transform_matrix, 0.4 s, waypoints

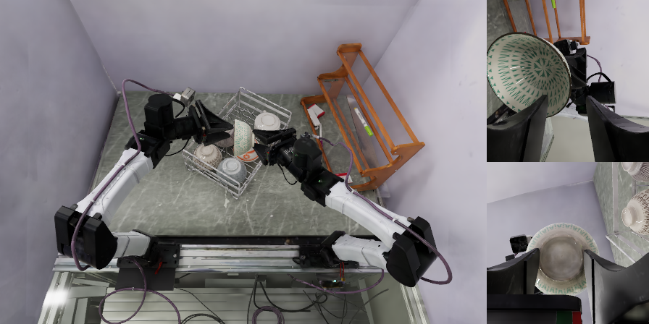R 301 -45 286, 84 51 -19, -21 -2 -98, 52. L 289 51 343, 42 -89 -18, -9 -23 97, 45. Camera -189 29 957, 52 -4 -86, 0 -100 4
right matrix: 0.500 -0.212 0.840 0.301 -0.862 -0.020 0.507 -0.045 -0.090 -0.977 -0.193 0.286; gripper: 0.052
left matrix: 0.904 -0.086 0.418 0.289 0.390 -0.232 -0.891 0.051 0.173 0.969 -0.177 0.343; gripper: 0.045

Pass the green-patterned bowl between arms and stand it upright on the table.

right matrix: 0.500 -0.216 0.838 0.302 -0.861 -0.022 0.508 -0.045 -0.091 -0.976 -0.197 0.285; gripper: 0.012
left matrix: 0.899 -0.070 0.432 0.299 0.406 -0.233 -0.883 0.024 0.162 0.970 -0.182 0.340; gripper: 0.040
